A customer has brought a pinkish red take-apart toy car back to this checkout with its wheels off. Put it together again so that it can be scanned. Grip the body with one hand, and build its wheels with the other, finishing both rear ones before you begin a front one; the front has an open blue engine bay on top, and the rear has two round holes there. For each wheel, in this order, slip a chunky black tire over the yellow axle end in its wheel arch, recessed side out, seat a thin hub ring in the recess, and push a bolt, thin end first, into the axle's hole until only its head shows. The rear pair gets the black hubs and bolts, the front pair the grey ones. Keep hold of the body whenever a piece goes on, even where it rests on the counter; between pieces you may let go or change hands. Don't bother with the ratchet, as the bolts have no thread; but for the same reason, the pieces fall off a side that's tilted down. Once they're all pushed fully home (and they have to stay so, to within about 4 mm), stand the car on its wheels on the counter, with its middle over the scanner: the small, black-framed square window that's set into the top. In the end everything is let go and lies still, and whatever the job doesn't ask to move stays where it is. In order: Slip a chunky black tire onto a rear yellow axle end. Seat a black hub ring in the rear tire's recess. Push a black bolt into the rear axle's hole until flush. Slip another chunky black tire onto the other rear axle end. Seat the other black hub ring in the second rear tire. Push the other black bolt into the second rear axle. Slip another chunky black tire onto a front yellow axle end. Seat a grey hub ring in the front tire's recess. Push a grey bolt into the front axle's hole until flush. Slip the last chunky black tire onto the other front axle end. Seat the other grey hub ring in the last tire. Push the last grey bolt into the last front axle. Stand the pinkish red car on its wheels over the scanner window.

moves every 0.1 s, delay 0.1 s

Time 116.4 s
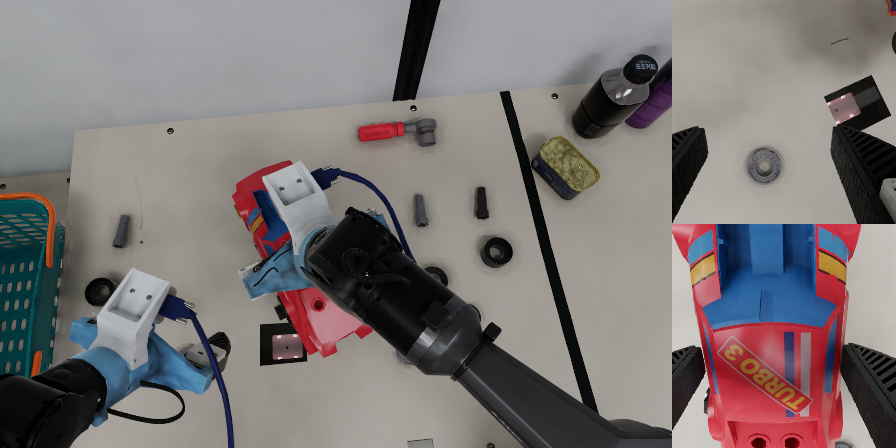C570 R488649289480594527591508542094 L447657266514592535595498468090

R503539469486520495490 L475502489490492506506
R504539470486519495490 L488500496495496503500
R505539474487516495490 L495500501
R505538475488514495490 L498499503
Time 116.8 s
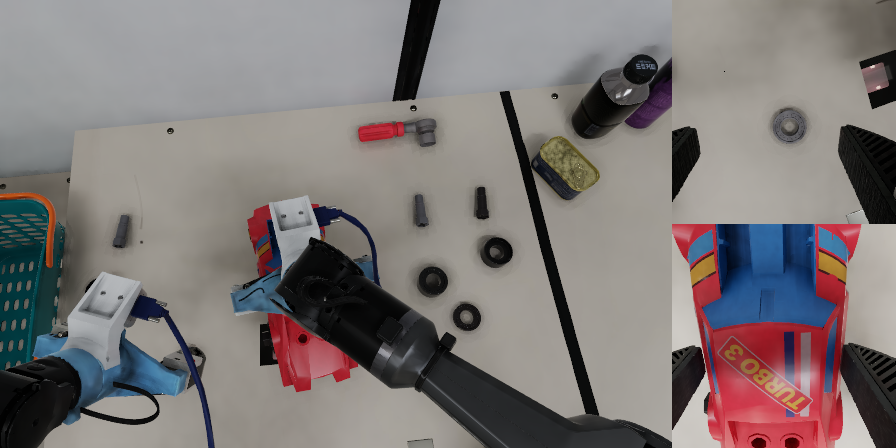C570 R487659281487597519598509520094 L441657263508596528597499475095

R505535480490509495490 L499499503
R505531485492506495490 L499499503
R504521491494503496490 L499500502
R504513493496501497490
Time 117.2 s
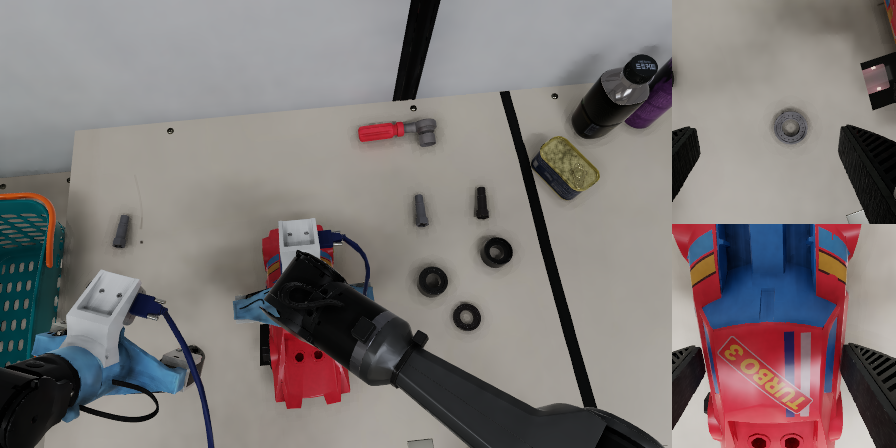C570 R488668277493599512599506512094 L441657263508596528597499475095

R504507494497500498490
R504505495
R504505495
R504505495
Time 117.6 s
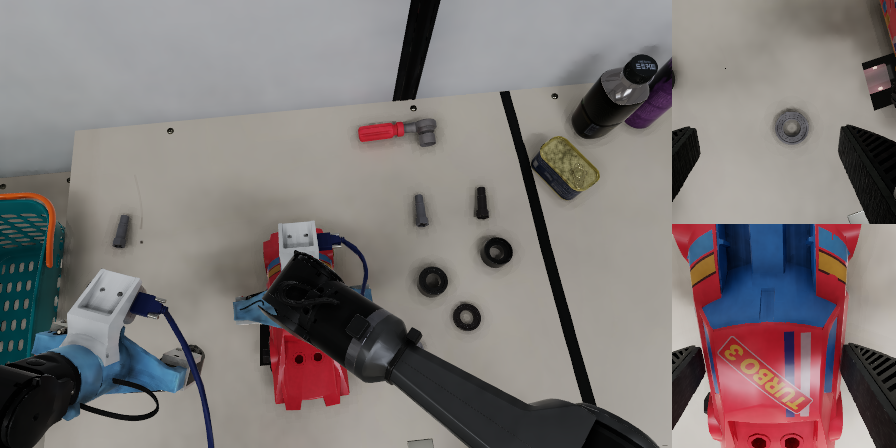C570 R487668276493599511599506511094 L441657264508596528597500475095

R504505496
R504504496
R504503497
R503502498
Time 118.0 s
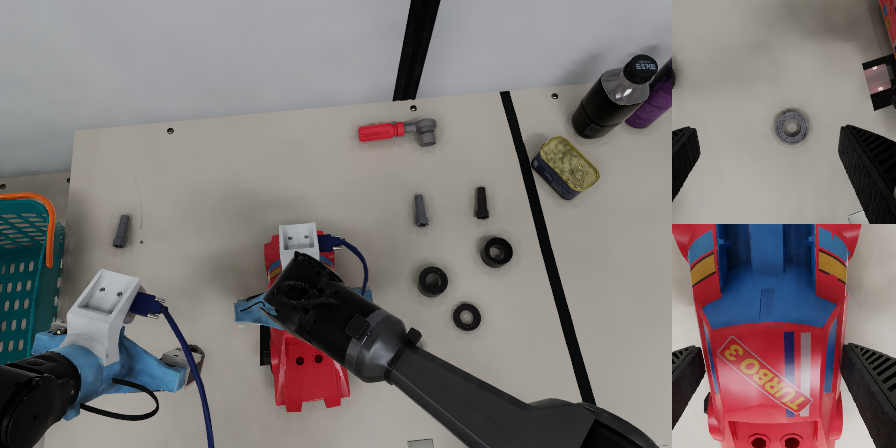C570 R488669276493599510599505511094 L441657264508596528597500475095

R502501499
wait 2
R501502499
R501505499500500499490
R501507499
R501507500499500498490
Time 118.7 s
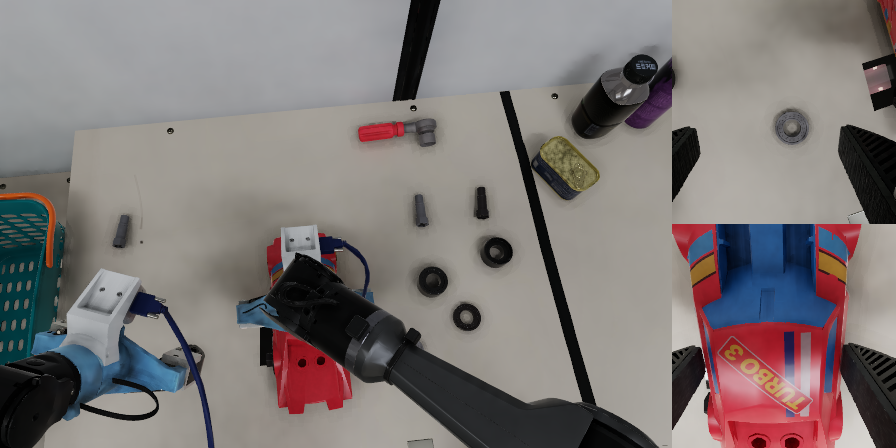C570 R489670275495599509599504511094 L441657264508596528597500475095

R500505501
R499502501
R498500502
R498500502
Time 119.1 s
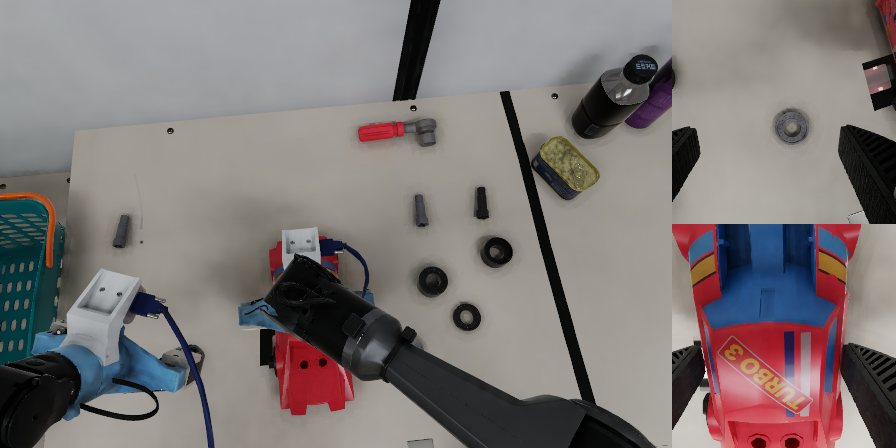C570 R489672275496600508599503511094 L441657264508596528597500475095

R498500502
R498500502
R498500501500500500514
R499500501
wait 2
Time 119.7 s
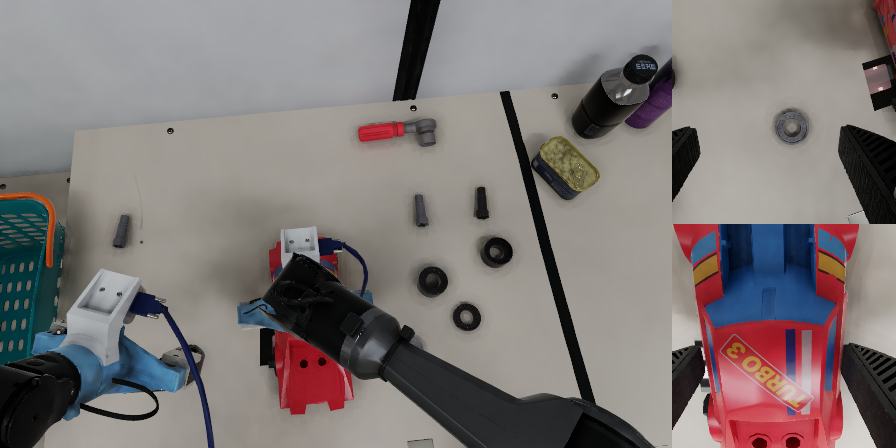C570 R489672275496600508599503511095 L441657264508596528597500475095

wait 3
R500496501501500501500
R499492501502500502500
R499487501502500503500
R499484501503500503500
R500480501504500502500
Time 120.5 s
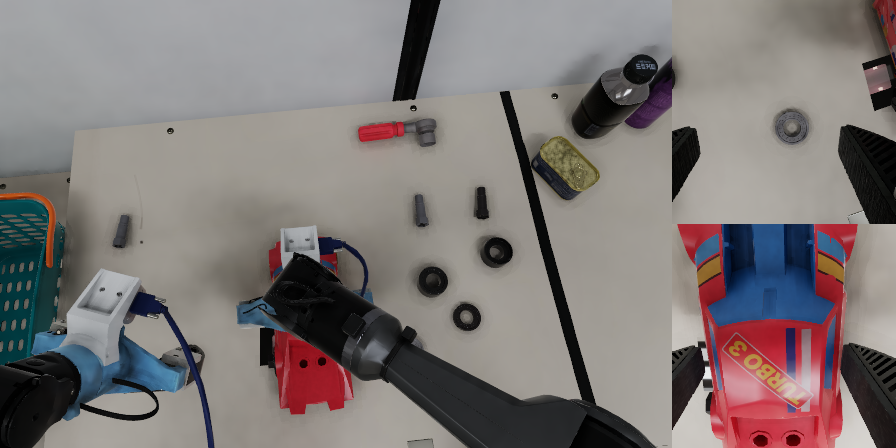C570 R488670275494599510599505511095 L441657264508596528597500475095

R500478500505500501500
R501478500505500499500
R503479500505501498500
R503485500503501498500
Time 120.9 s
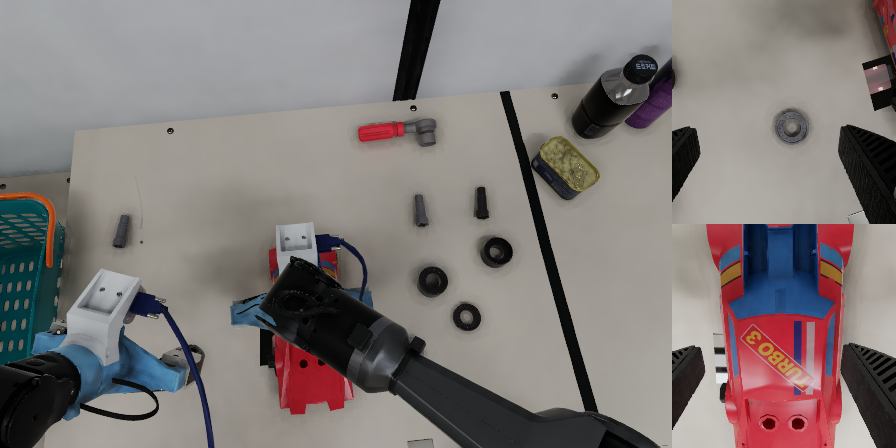C570 R487664275494599514599505512095 L441657264508596528597500475095

R504491501
R503494501
R503496501
R502496501
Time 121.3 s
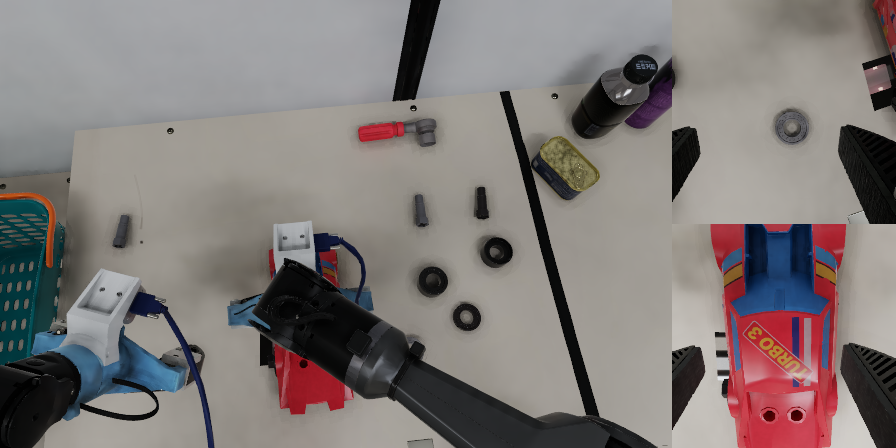C570 R488663275495599515599503511095 L441657264508596528597500475095

R502496501
R502497501
R501498500
hold
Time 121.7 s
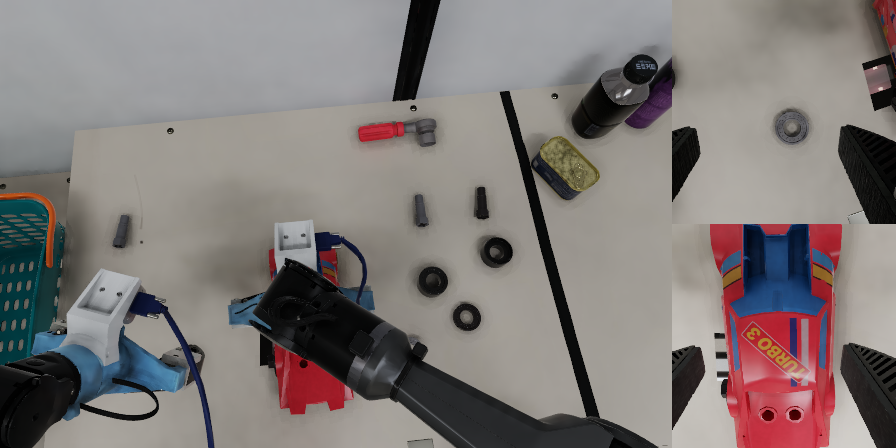C570 R488662276495599516599503511095 L441657264508596528597500475095

hold
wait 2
R510501508 L509499506501497500500
R520501517500501499500 L518499511501494499500
R538502527499501498494 L536499519502490497500
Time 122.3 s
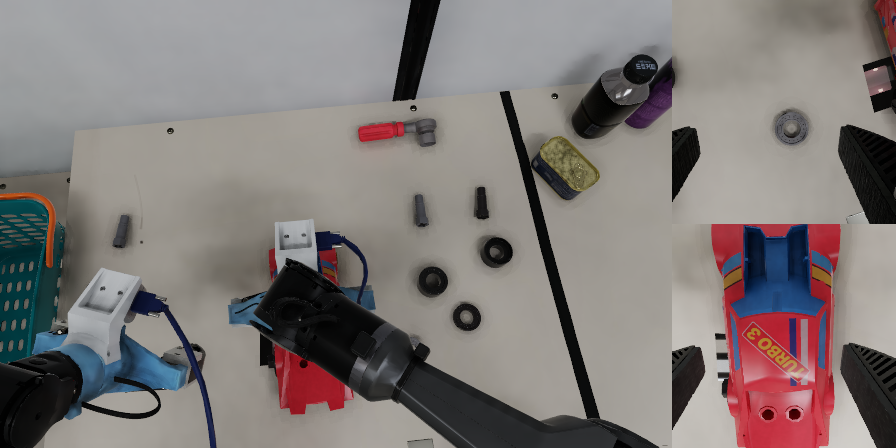C570 R490661277495599516599503511095 L442657264507596528598500478095

R553504534498501497494 L550498524504486495500
R561505535497501497490 L559498525506484494500
R562505534496501498493 L563497524507484493500
R562505529496501498491 L563499520506485492500
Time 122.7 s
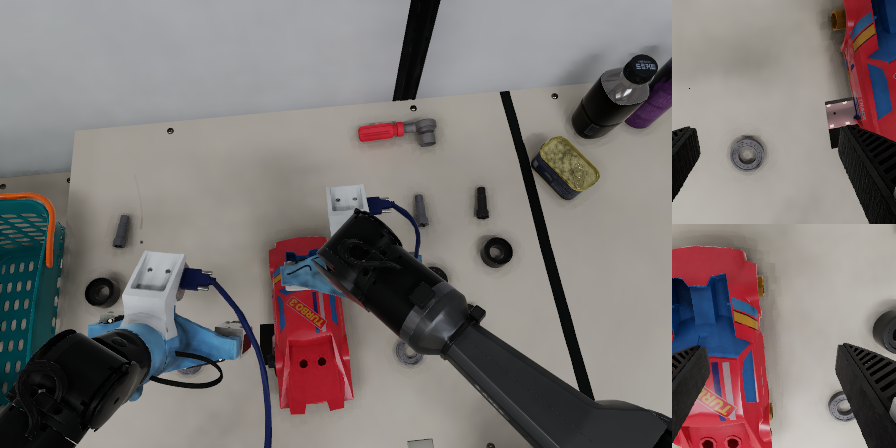C570 R508661290499599515600500508084 L459658271505595531600497494095

R563506526496500499494 L563501516505486492500
R565506520496500499491 L563502511505488492500
R567505516496500499494 L563503508505488492500
R567505511497501500491 L546505504502492496500
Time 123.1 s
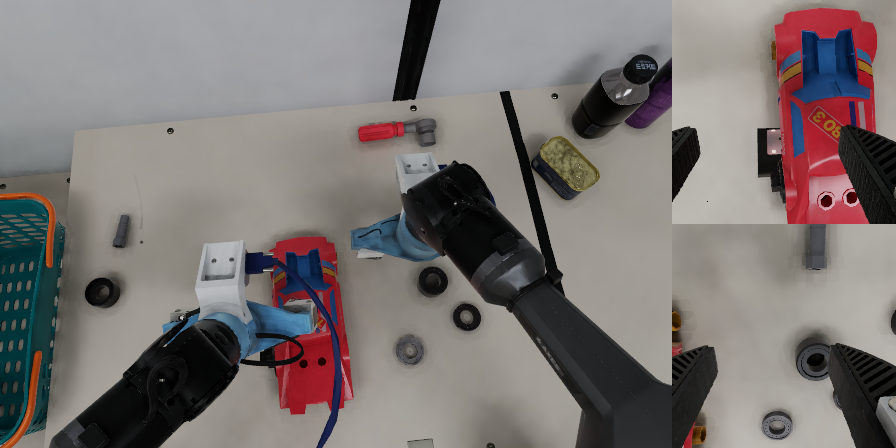C570 R530662298501599511600498506074 L479659275506593536599490509095

R567505507497501500493 L530507501500496499500
R561509503496500501490 L514505499
R555512502495500501493 L504502499
R548517499493500502495
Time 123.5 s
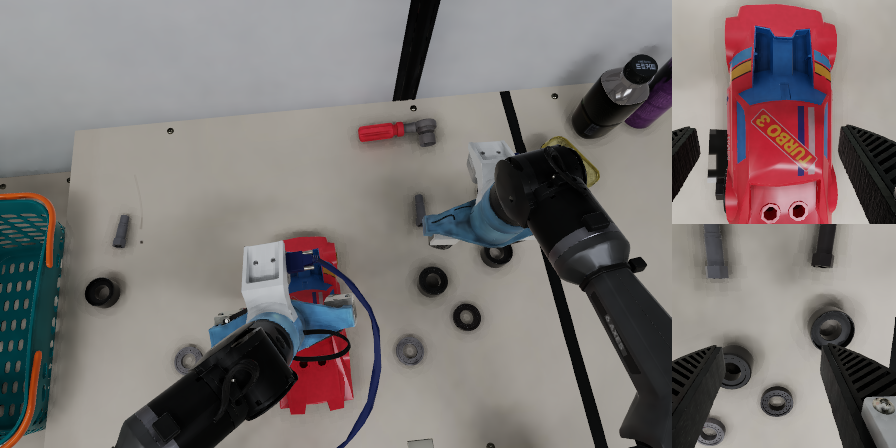C570 R552663301502600508600498505063 L486662276506593536599489513095

R543520498492500502500 L501498499
R526526496491500501500 L502498499
R511528496491500501500 L501498499
R501521497493500502500 L501498500
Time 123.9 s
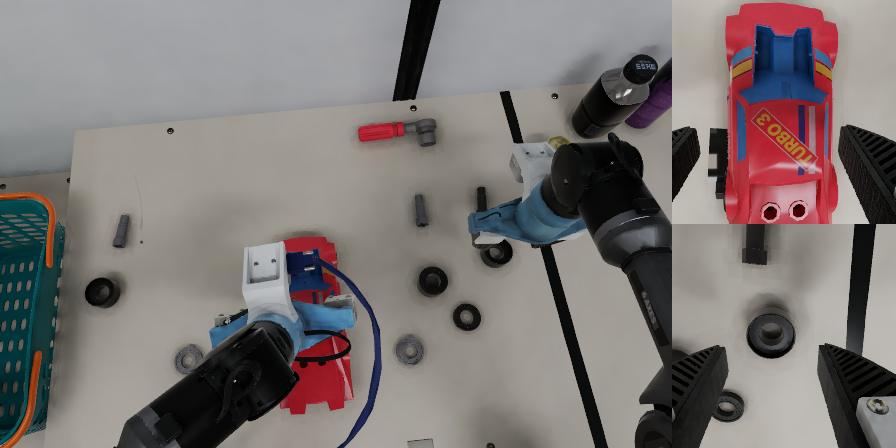C570 R563668301502600501600498504062 L486662275505593536599489512095

R498513498496499502500
R498507499
R498505499
R498505499
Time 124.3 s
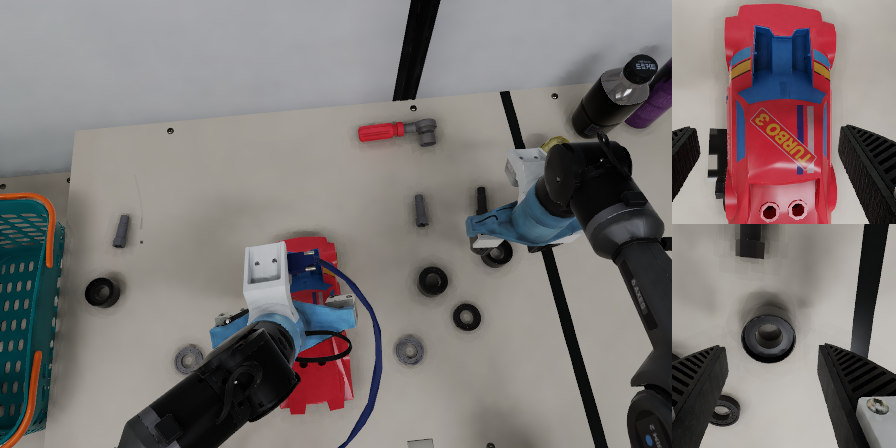C570 R563671301502600499600498505062 L486661275505593537599490512095

R498505499
R499505499
R500504499
R500502499
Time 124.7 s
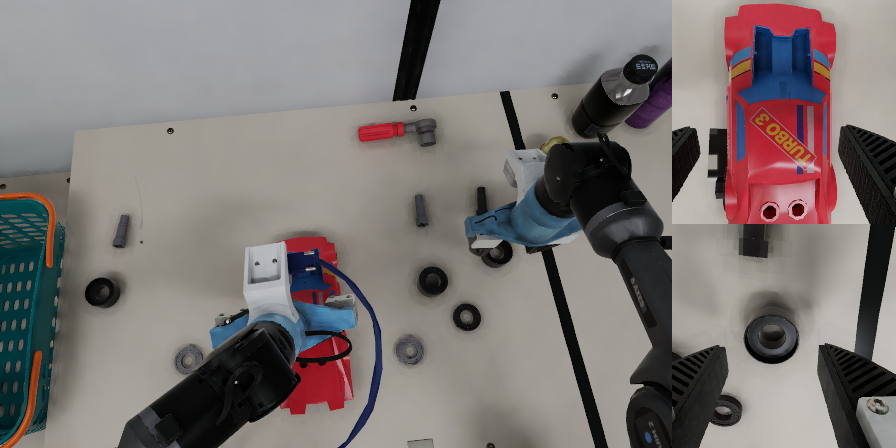C570 R562671301500600498600500505062 L486661275505593537599490512095

hold
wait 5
L504503500499500501500
L508505500498501502500
L509511500495501505500
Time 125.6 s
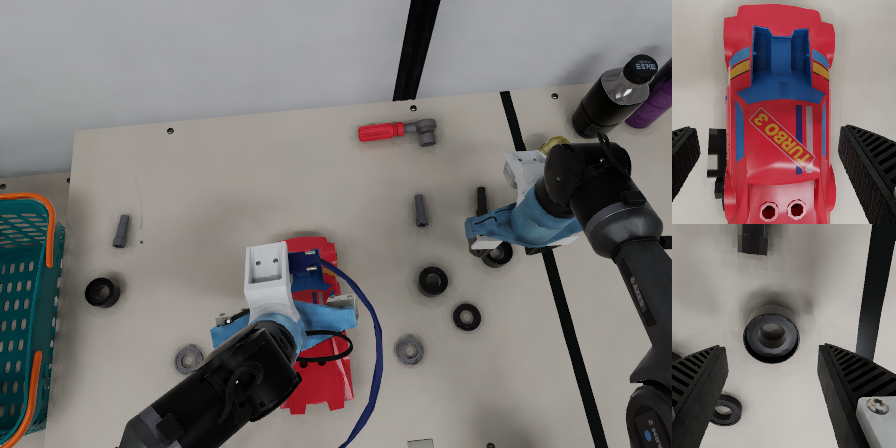C570 R562672300500600497600500505062 L487661276505593536599490512095

L509517499493501507500
L505518498493501507500
L502516496493501506500
L500510497495500504500
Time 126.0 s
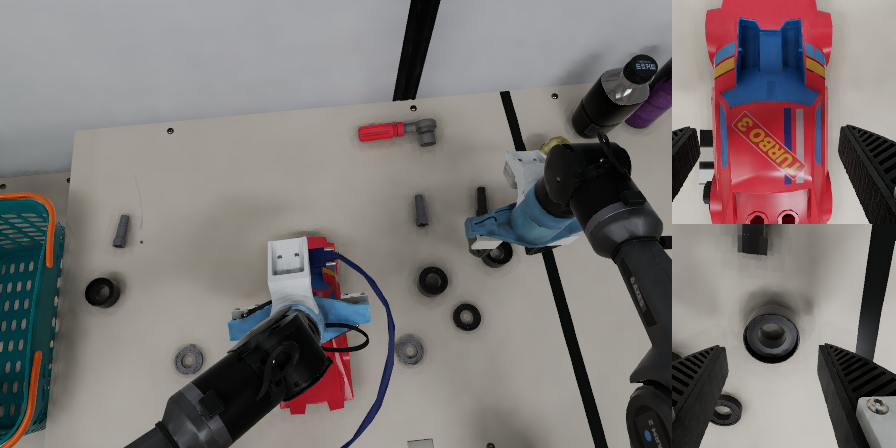C570 R562672300500600497600500505062 L489666276498595531599498511095

L500506497497500502500
L501503498
L501503498
L501502498
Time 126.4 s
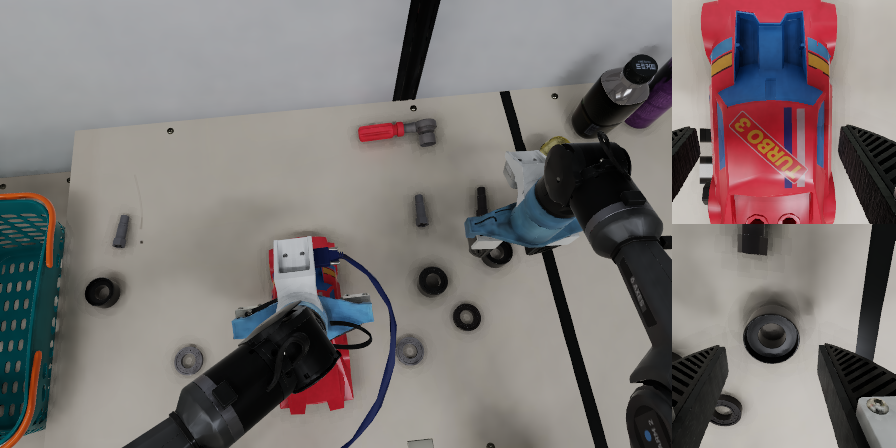C570 R562672300500600497600500505062 L490667276497596529599500511095

L501502498
L501502498
L500502498
L500501499
hold
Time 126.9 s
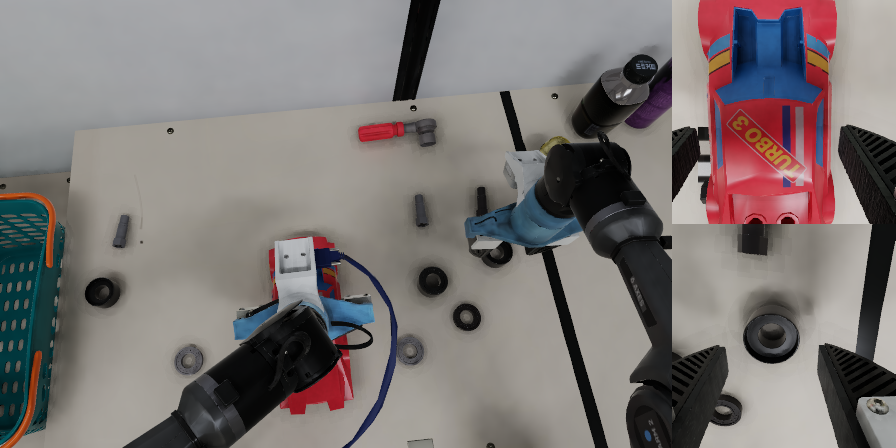C570 R562672300500600497600500505062 L490667276497596528599500511095

hold
L499503499
L499505498499501501500
L498508497498501502500
L498510496497501503500
L498511496496500504500
L498510497496500504500
L499508499496500504500
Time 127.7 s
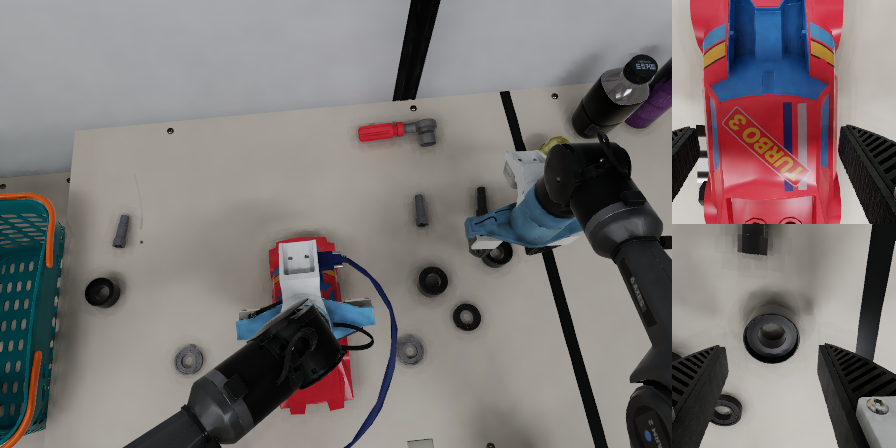C570 R562672300500600497600500505062 L490671275494597525599503510095

L500507500497500504500
L499504500498500503500
L499502500
hold
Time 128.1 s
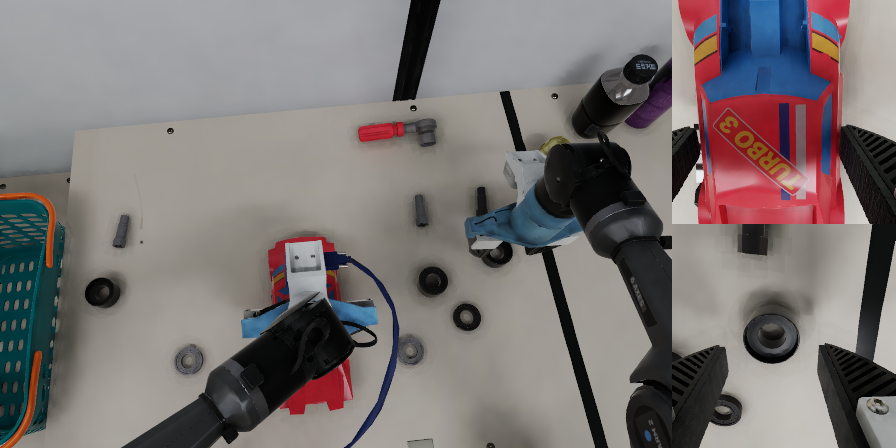C570 R562672300500600497600500505062 L490672275491597522599507510095

hold
hold
L499500500500500500460
L499500500500500500460
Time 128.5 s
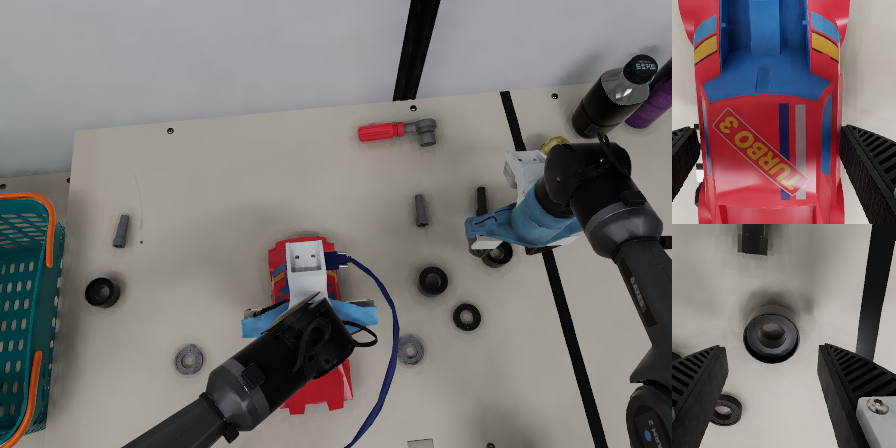C570 R562672300500600497600500505062 L490672275491597522599507510095

L499500500500500500460
L499500500500500500460
L499500500500500500460
L500492501501500499490
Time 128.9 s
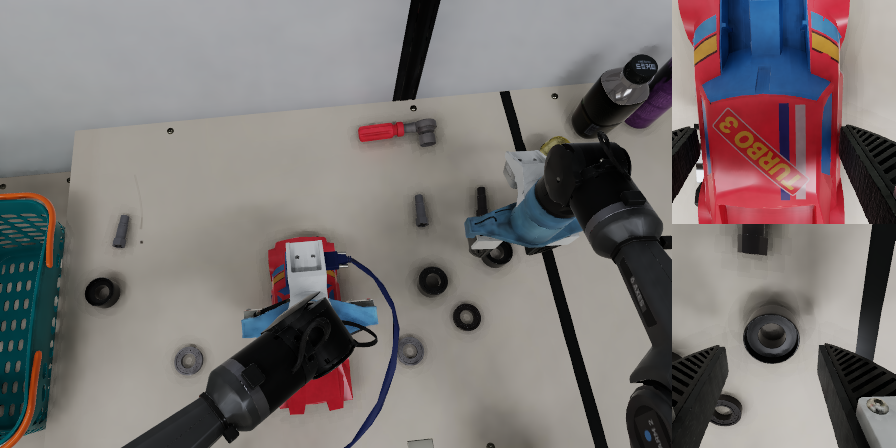C570 R562672300500600497600500505062 L490672275491597522599507510095

L501484502503500497490
L499473505505501497490
L498463509507503496490
L495457516509508496490
L493453524511513496490
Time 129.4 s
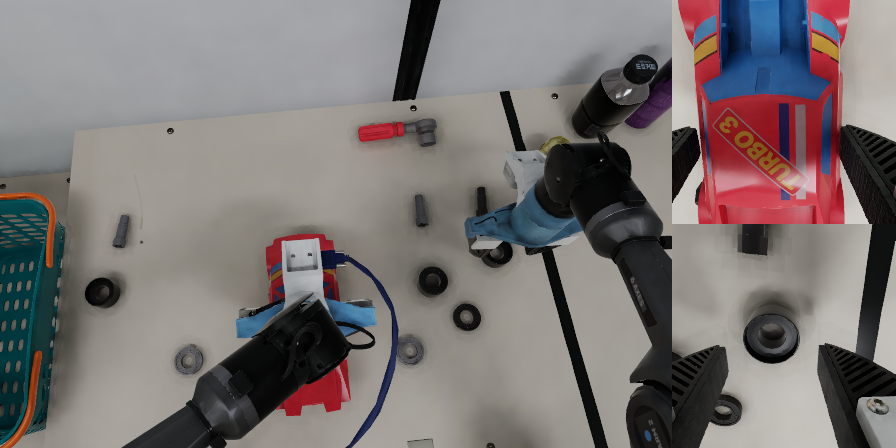C570 R562672300500600497600500505062 L489666275494597525600505507095

L490452531512517496490
L488452534513519497490
L488454536514521496490
L490456538514522495490
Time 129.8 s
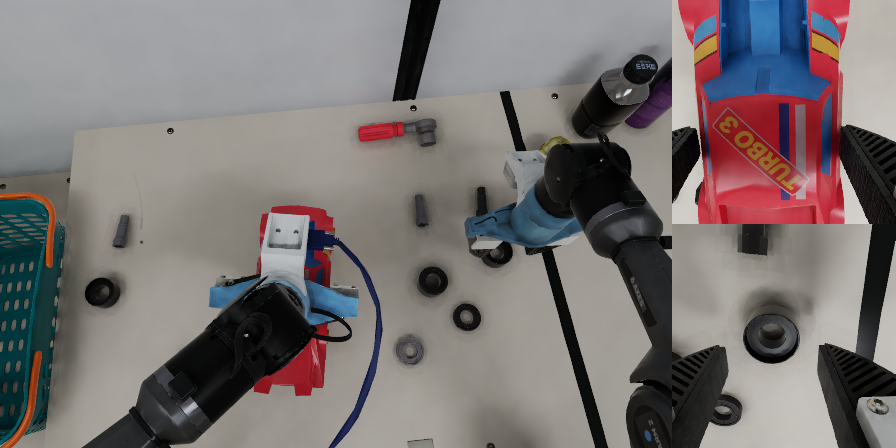C570 R562672300500600497600500505062 L483655283500594533599505487095

L492456539514523493490
L492456539514524492490
L493454539514524491490
L493452539514524491490
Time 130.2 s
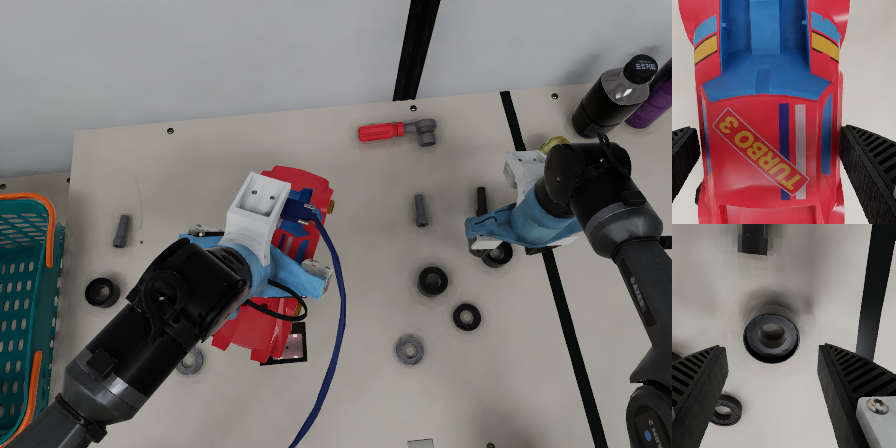C570 R562672300500600497600500505062 L478646293514591538593502462095

L493449539515523490490
L493448538515523490490
L495454532513519491490
L496461524511515493490
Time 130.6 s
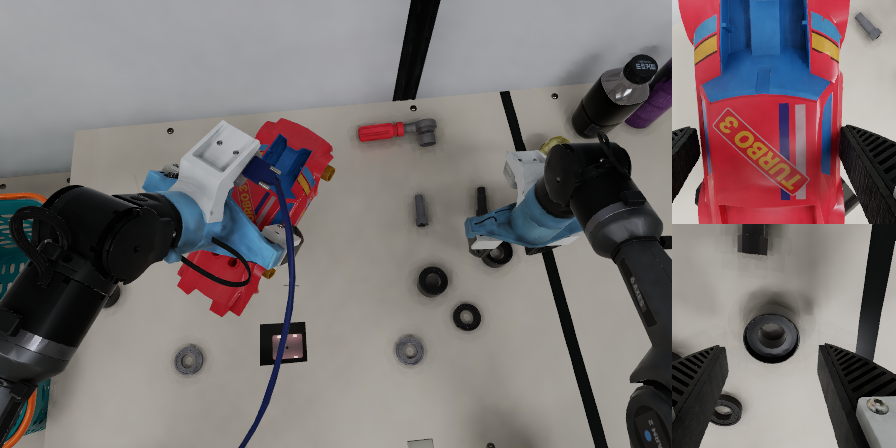C570 R562672300500600497600500505062 L474634304532585542580499440095

L499474514507508495490
L502482508505503496490
L503486505504501497490
L503487505504500497490
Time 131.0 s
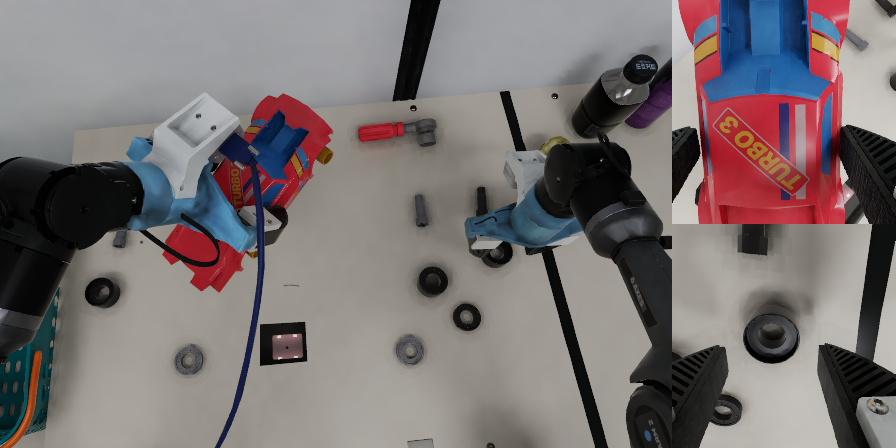C570 R562672300500600497600500505062 L473631307537583541576498434095

L503486505504499497490
L503486506504499497490
L503487505504499497490
L502491504503499498490
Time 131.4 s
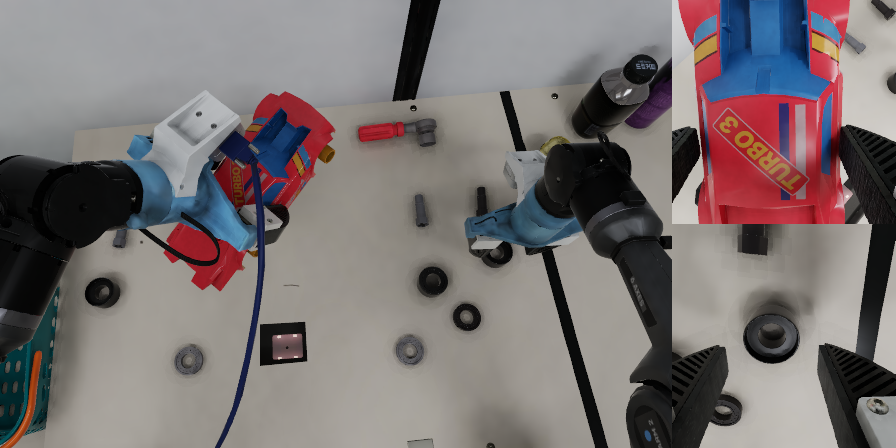C570 R562672300500600497600500505062 L474629307538582542575498434095

L501494503
L500495503
L500496502
L500497501
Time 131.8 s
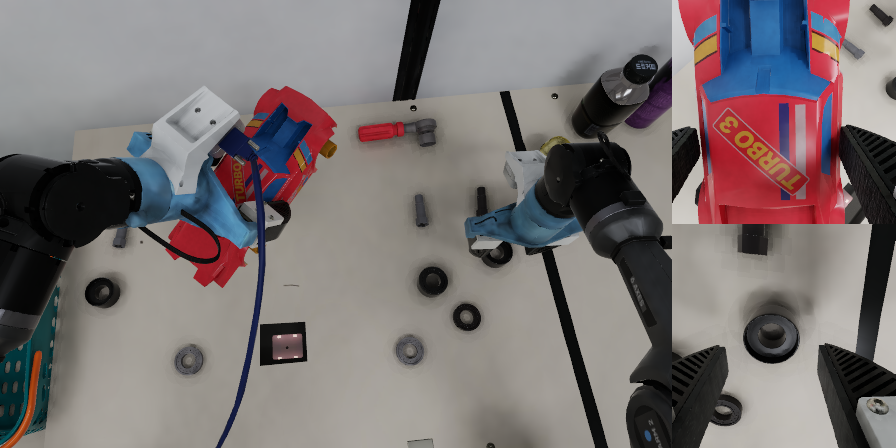C570 R562672300500600497600500505062 L474629308539582543575499434095

L499498500
hold
hold
hold
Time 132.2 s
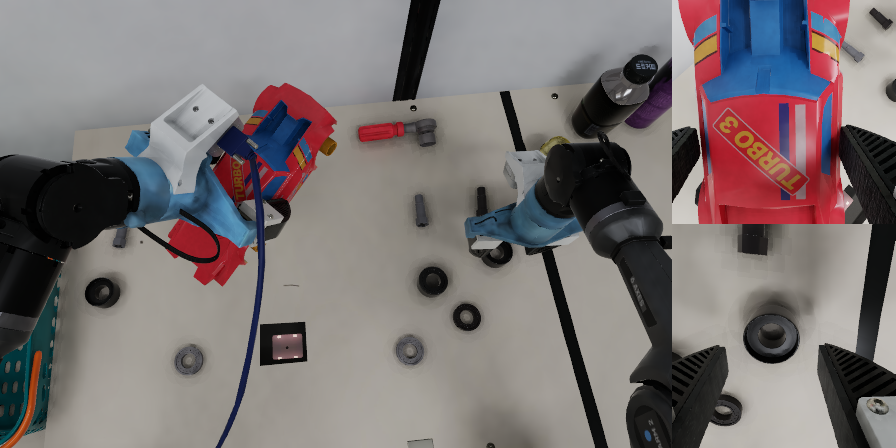C570 R562672300500600497600500505062 L474628308539581544576499434095

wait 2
R499508501
R498515502499500499500
R498518502
R497517503
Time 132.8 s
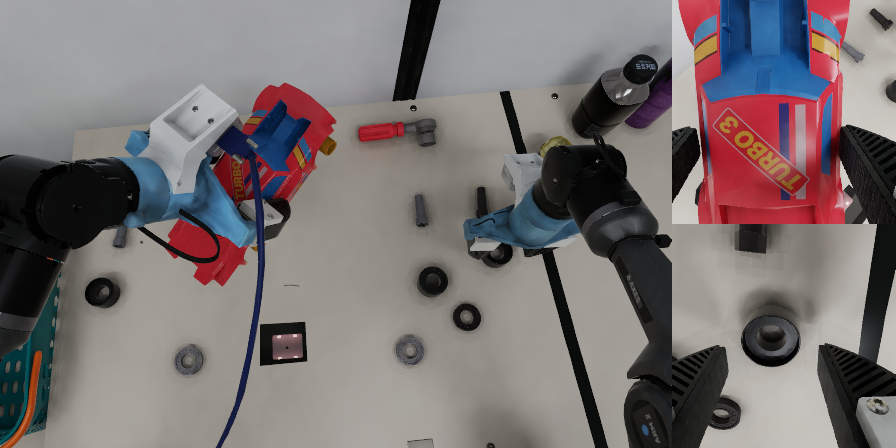C570 R562675300500600495600500505062 L474628308539581544576499435095

R498512504
R498509504
R499505503
R499503502
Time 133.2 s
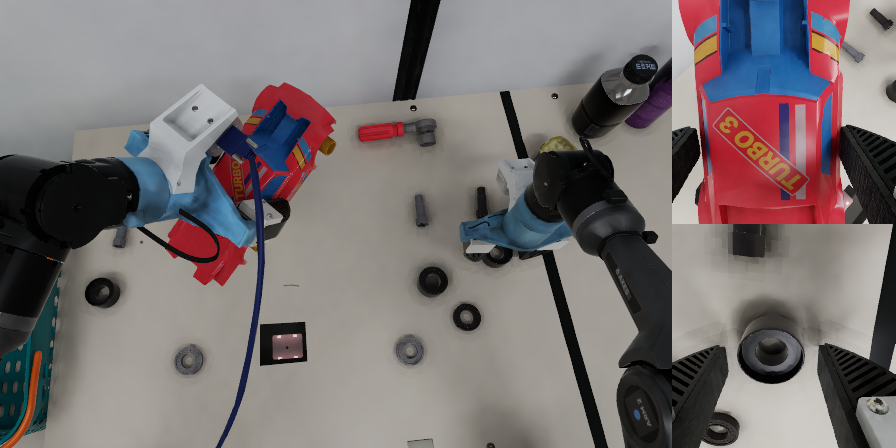C570 R562678300500600495600500504062 L474628308539581544576499435095

R499501502501500500469
R499501502501500500469
R499500502501500499481
R498501502501500499486
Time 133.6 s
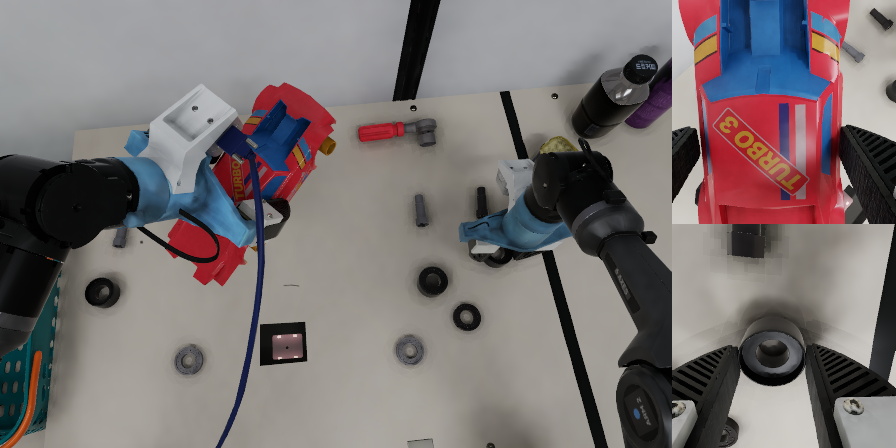C570 R562679300500600495600500504045 L474628308539581544576499435095

R498501502501500500486
R499500502501499500486
R499490502502499500490
R499481501504499500490
R486471506512495501490
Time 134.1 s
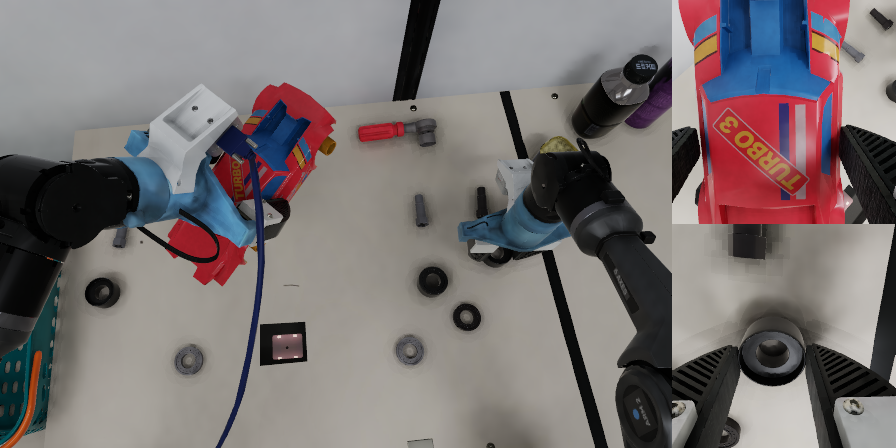C570 R562678301501600496600500504045 L474628308539581544576499435095

R473464510519491501490
R458464512524487502490
R451466512527485503490
R443470510530483505490
